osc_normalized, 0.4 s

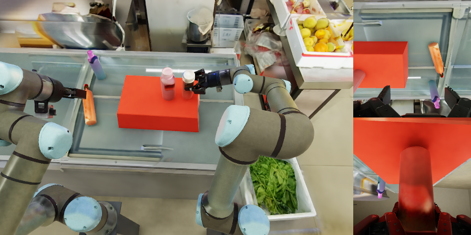R 611 -58 245, 2 94 -34, -100 0 -6, 54. L 372 366 439, 51 -2 -86, 3 100 -1, 87. Camera -90 -43 1056, 53 3 -85, 5 -100 0

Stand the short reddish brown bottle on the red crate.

[0.003, 0.002, -0.014, 0.004, -0.003, -0.002, 0.67, 0.000, 0.000, 0.000, 0.000, 0.000, 0.000, -1.00]
